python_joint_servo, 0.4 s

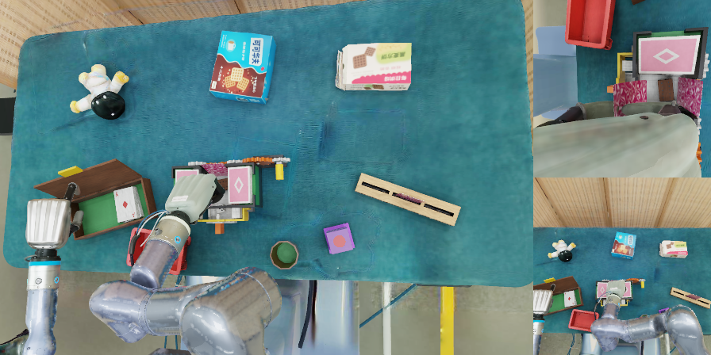R joints 110 -91 36 -88 56 84 -72, 356 38 170, -27 20 -94, 96 4 -26, 2, tips -2 98 102, -19 117 135, -25 92 89, -46 87 89, -60 89 72. L joints -10 -79 -10 -110 70 82 66, 359 346 158, 36 -24 -90, 91 -13 39, 40, tips 27 92 117, 48 135 134, 43 85 81, 56 87 66, 71 88 55. Camera 342 -253 906, 10 19 -98, 1 -98 -19
right.servo_j([1.925, -1.595, 0.636, -1.537, 0.986, 1.467, -1.252])
right.gripper.move(0.002)
right.move_thumb(-0.002, 0.098, 0.102)
right.move_index(-0.019, 0.117, 0.135)
right.move_middle(-0.025, 0.092, 0.089)
right.move_ring(-0.046, 0.087, 0.089)
right.move_little(-0.060, 0.089, 0.072)
left.servo_j([-0.178, -1.377, -0.180, -1.917, 1.219, 1.433, 1.147])
left.gripper.move(0.040)
left.move_thumb(0.027, 0.092, 0.117)
left.move_index(0.048, 0.135, 0.134)
left.move_middle(0.043, 0.085, 0.081)
left.move_ring(0.056, 0.087, 0.066)
left.move_little(0.071, 0.088, 0.055)

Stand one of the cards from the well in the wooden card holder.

right.servo_j([1.897, -1.560, 0.643, -1.547, 1.010, 1.460, -1.289])
right.gripper.move(0.000)
right.move_thumb(-0.003, 0.098, 0.102)
left.gripper.move(0.039)
left.move_thumb(0.027, 0.092, 0.118)
